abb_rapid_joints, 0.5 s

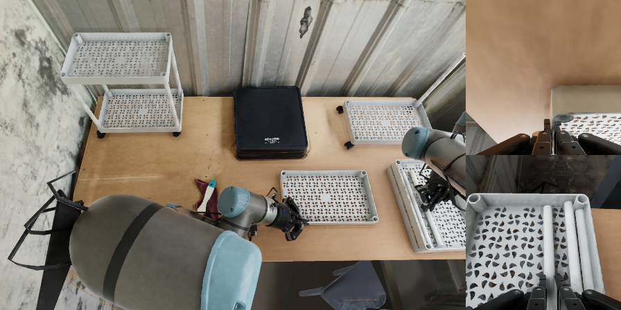R joints -106 -109 -111 -74 83 -14, 360 -575 51, -42 0 -91, -1 100 0, 12. L joints -114 -122 -131 6 47 -301, 330 -189 26, -2 -74 -67, 100 -3 0, 4. Camera 117 55 891, 47 -4 -88, -4 -100 2
T_ROB_R: MoveAbsJ [-105.6,-108.8,-111.3,-74.2,83.2,-14.3], vmax, fine, tool0;
T_ROB_R: g_MoveTo 12.0;
T_ROB_L: MoveAbsJ [-114.2,-121.6,-131.4,5.6,46.7,-300.9], vmax, fine, tool0;
T_ROB_L: g_MoveTo 4.1;

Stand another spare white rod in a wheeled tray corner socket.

T_ROB_R: MoveAbsJ [-106.5,-104.0,-105.8,-78.5,87.9,-14.1], vmax, fine, tool0;
T_ROB_R: g_MoveTo 0.0;
T_ROB_L: g_MoveTo 0.0;
